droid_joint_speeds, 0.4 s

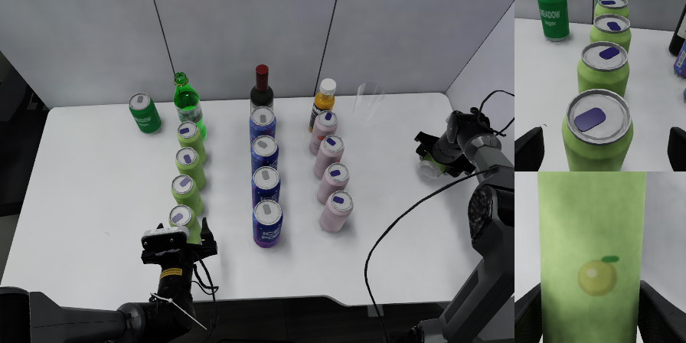R joints -13 120 -85 -10 48 36, 428 -447 69, 17 -17 -97, -71 -71 0, 57. L joints -73 85 -20 -90 -61 28, 245 166 144, 89 5 -46, 9 -99 5, 87. Camera -3 11 870, 46 -1 -89, -2 -100 0

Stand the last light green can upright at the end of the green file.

[0.06, -0.47, 0.52, 0.18, -0.12, -0.73, 0.57, 0.06, -0.55, 0.22, 0.20, 0.19, 0.06, 0.12]
